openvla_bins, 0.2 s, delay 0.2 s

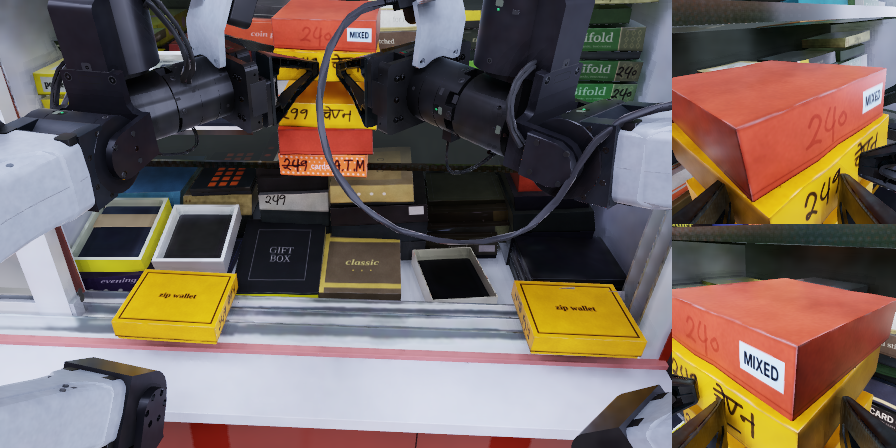R 33 -163 535, -60 -45 67, 80 -38 46, 57. L -48 -166 539, 73 -41 55, 68 44 -58, 52. Camera 504, 0 -85 -53

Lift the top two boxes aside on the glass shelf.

146 129 123 128 128 128 143 148 126 123 130 131 125 131
